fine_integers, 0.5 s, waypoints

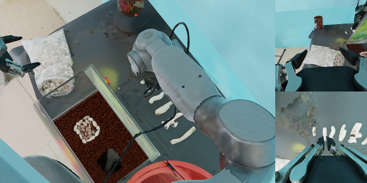R 458 1 44, 0 0 -100, -27 -96 0, 12. L 299 335 137, 79 -20 -58, -25 -97 0, 100. Camera 145 -198 1096, 25 20 -95, 63 -78 0
45753,128,4405,-31115,4309,15,1199,29909,33539,13716,26730,-3423,13786,10034

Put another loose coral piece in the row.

45985,789,2394,-31061,4800,-43,0,29909,33538,13716,26730,-3423,13786,10040
